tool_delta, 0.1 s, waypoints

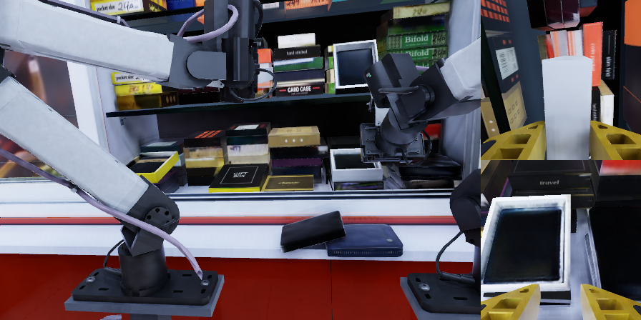R 269 153 660, 14 48 86, 98 2 -17, 28. L 1 -19 689, 3 4 100, 9 -100 3, 27. Camera 257, -2 21 98, 100 8 0

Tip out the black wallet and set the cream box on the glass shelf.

R493507501497500501501 L501486513495502490498
